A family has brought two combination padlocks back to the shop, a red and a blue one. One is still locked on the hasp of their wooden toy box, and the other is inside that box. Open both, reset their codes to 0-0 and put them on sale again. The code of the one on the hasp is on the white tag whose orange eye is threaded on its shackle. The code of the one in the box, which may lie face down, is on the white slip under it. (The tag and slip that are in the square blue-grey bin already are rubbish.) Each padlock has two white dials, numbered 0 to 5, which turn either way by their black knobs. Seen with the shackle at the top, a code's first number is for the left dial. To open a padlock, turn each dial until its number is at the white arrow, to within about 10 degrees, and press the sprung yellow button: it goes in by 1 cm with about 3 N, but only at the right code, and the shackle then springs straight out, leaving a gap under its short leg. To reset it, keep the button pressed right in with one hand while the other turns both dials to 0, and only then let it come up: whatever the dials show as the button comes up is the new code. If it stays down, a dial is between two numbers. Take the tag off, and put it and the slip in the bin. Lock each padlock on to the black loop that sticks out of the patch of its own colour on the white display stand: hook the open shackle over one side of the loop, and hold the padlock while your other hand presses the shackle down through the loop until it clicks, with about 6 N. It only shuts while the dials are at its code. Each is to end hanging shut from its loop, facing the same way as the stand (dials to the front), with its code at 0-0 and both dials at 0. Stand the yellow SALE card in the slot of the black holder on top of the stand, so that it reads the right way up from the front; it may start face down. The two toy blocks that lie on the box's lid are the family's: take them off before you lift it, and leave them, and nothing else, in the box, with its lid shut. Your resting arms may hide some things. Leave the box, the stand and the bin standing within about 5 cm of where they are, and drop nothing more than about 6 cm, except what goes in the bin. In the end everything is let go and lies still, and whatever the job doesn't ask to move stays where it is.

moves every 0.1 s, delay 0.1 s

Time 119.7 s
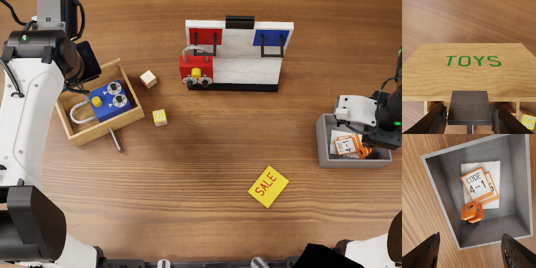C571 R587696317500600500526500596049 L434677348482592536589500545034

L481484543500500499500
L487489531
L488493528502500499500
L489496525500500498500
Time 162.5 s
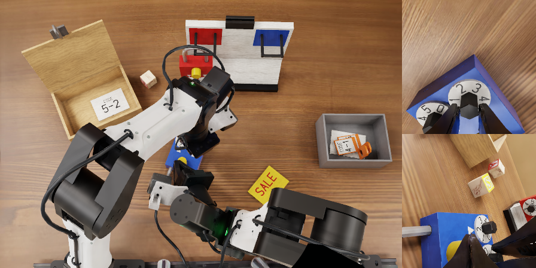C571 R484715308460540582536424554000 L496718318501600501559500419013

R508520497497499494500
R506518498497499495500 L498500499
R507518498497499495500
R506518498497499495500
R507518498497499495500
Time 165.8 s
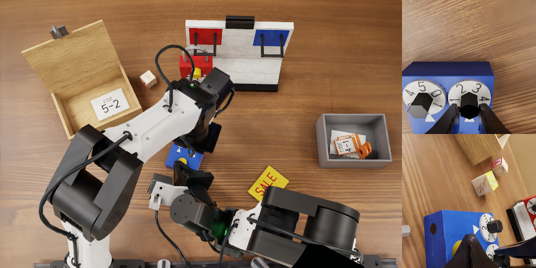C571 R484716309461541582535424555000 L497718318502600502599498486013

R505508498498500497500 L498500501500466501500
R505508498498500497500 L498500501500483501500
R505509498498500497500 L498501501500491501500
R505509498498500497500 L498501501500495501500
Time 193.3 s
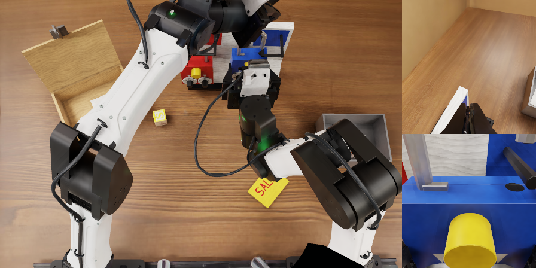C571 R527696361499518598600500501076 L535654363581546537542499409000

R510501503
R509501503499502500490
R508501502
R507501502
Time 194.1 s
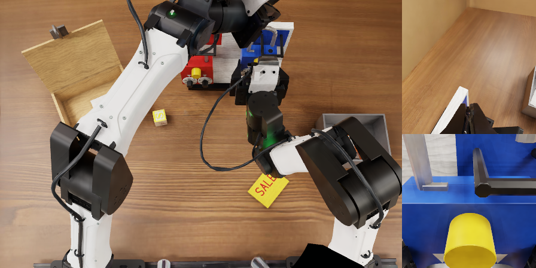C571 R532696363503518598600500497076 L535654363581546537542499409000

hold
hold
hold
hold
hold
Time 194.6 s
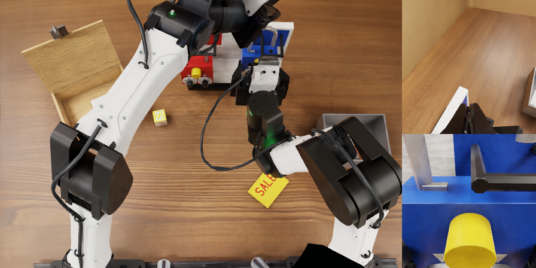C571 R532697363503519598600499497076 L535654363581546537542499409000

R499498499
R499498499
R499498499
R500498499
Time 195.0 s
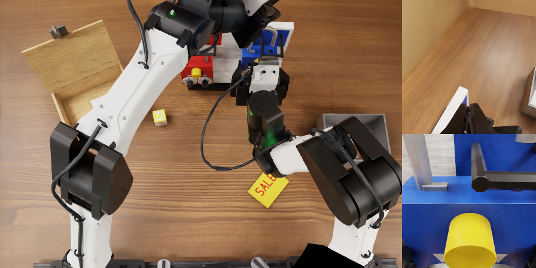C571 R532697363502519598600499498076 L535654363581546537542499409000

R500498499
R500498499
R500498499 L498504500500496500500
L497508500500493500500
L496518499498492500500
L494520497497492500500
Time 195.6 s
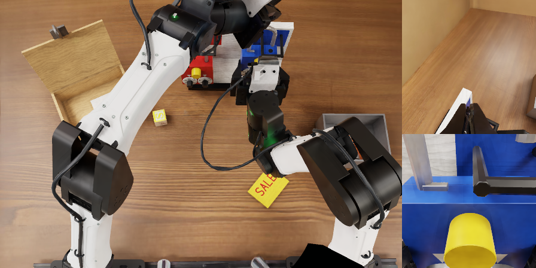C571 R532696363502518598600499498076 L536659364579546540545500411000

L493513496499494499500
L493510495499496499500
L493518495498497500500
L494527495497497501500
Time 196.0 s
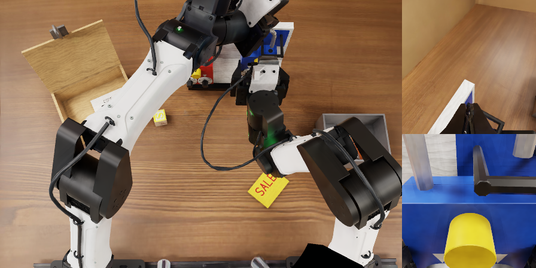C571 R532697363502519598600499498076 L536664365579544543547501412000

L494532495496498502500
L494535495495498502500
R499496502 L494534495494498502500
R499496502 L493535495493498503500
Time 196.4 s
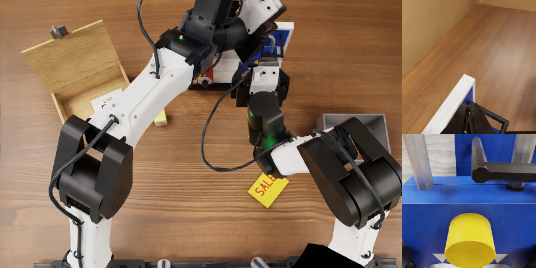C571 R532698362502520598600498498076 L536668365579542544547502412000

R499496502 L493527496494498503500
R500496502 L494520498495498502500
R500497502 L494519498495498502500
R500498501 L494518498495498502500
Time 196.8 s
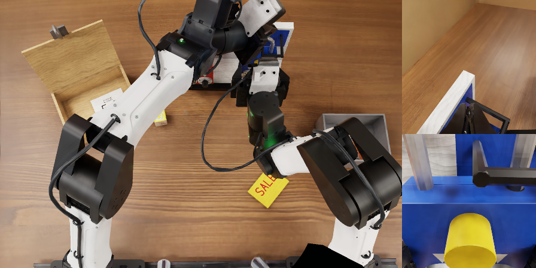C571 R532697362502519598600499498076 L536669365579543543547502412000

R500498501 L494518498495498502500
R500498501 L494518498495498502500
R500498501 L494518498495498502500
R500498501 L494518498495498502500
R500498501 L495501498498498501500
R500497501 L495483498500498500500
R500497502 L495472497
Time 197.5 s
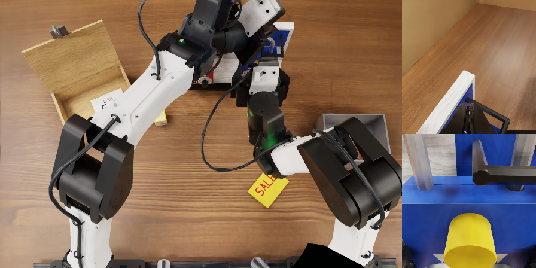C571 R532697362502520598600498498076 L536669365579543544548501412000

R500497502 L496462498
R500497501 L497460500503499498500
L498458502505499497500
L499466502505499497500
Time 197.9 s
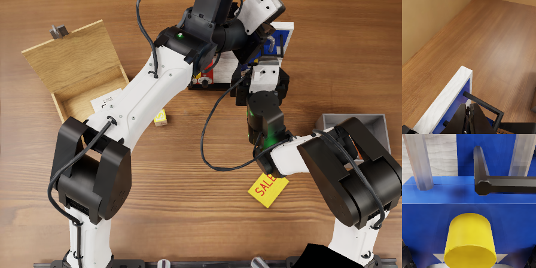C571 R532696363502518598600499498076 L535668363577548542549498413000

R501502500 L499471503505499497500
R500503499 L500475503505500497500
R500503499 L500478503505500498500
R500503499 L500481503504500498500
R500503499 L500484503503500498500
R500503499 L500485503503499498500
R500503499 L500485503503500498500
R500502500 L500486503503500498500
R500503499 L500486503503500498500
R500502500 L500485503503500498500
L500485503503500498500
L500485503503500498500
L501485503503500498500
L501486502503500498500
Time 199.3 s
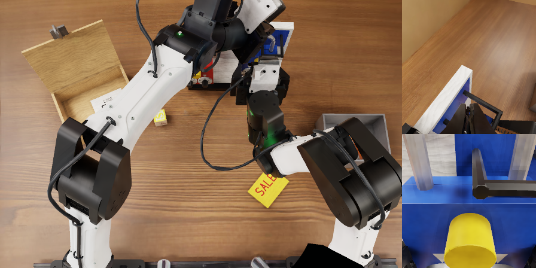C571 R532696363502518598600500498076 L535667363577548542549498413000

L501488502503500499500
L500493501
L500493501
L500496500
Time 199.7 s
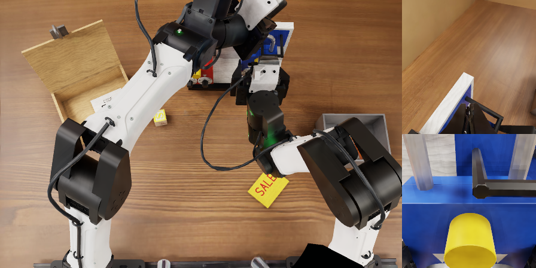C571 R532696363502518598600499498076 L535665364578547543549499413000

L500497500
L499498499
L499498500
hold
L500498499
L500498499
L499498499
L499498499
hold
L500498499
hold
R500507500502502500490
R500513500503503499490
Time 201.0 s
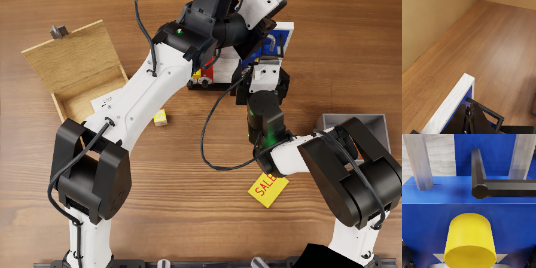C571 R532695363503515599600501497076 L535665364577547543549499413000

R501522500503505498490
R502528499500506496490
R502524499500505496490
R499518498501504497490
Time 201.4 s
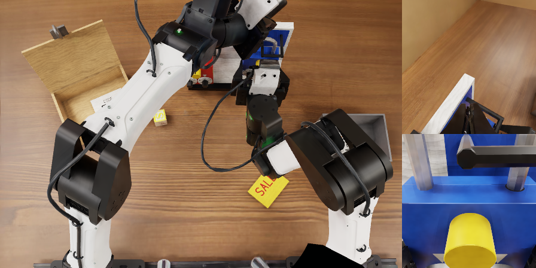C571 R534700364507512599600500493076 L535664364577546543549499413000

R498515498501503498490
R498517497500503497490
R498518497500503497490
R498518497500503497490
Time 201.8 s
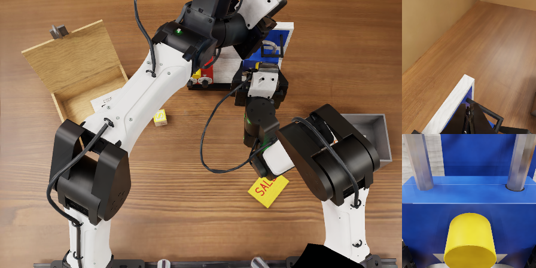C571 R534701364510509599599500490076 L535664364577546543549499413000

R497516497499502498490
R497515497498501498490
R497515498497501497490
R497515498497500497490
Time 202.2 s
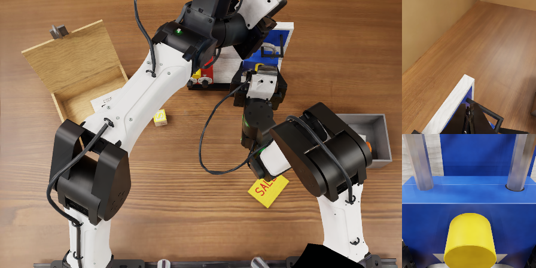C571 R534702364512507599599500488076 L535664364577546543549499413000

R497515498497500498490
R497515498497500498490
R498514498497500498490
R498514499496499498490
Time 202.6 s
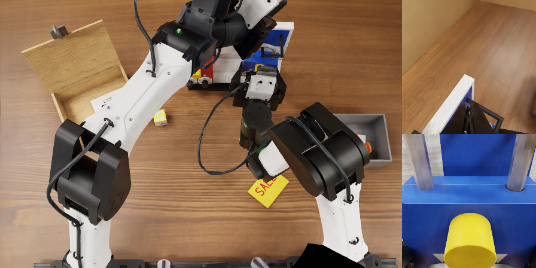C571 R534702364514506599599501486076 L535664364577546543549499413000

R498514499496499497490
R498514499496499498490
R499513499496498498490
R499513499496498498490
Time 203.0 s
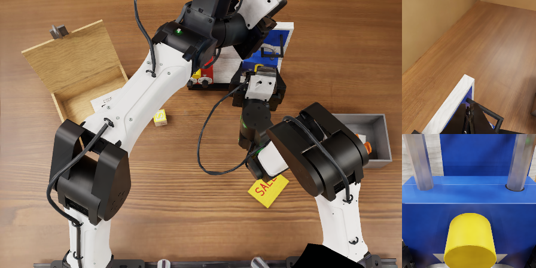C571 R534702364514506599599501486076 L535664364577546543549499413000

R498513499496498497490
R497513499496498497490
R498513499496498498490
R498513499496498498490
R498513499496498498490
R498513499496498498516 L493501495499500500500
R498514499496498497516 L486500491498500501500
R499510488497498498511 L477491486498500502500
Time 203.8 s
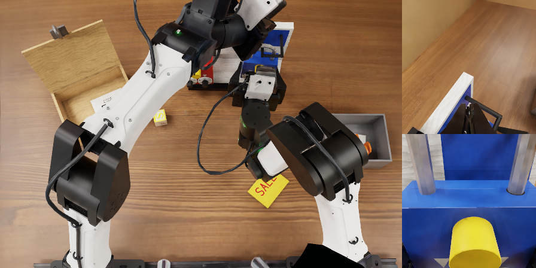C571 R533704364513508599599499487090 L533665361577548542549498413000

R501501476 L470480485
R502499476 L475480491
R500494469499500499500 L471488492500499504540
R501487464500501500500 L467502489496499509540
